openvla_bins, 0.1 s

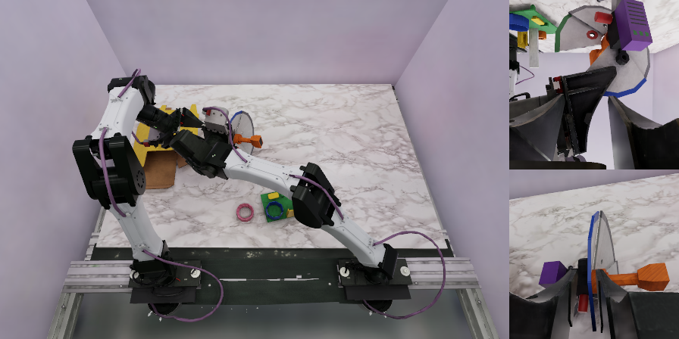R -84 -122 839, 30 -74 61, 95 24 -17, 23. L -166 -110 804, 66 34 67, -2 -88 47, 48. Camera 848, 0 -48 -88

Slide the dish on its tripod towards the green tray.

128 128 128 128 128 128 64 128 128 128 128 128 128 142
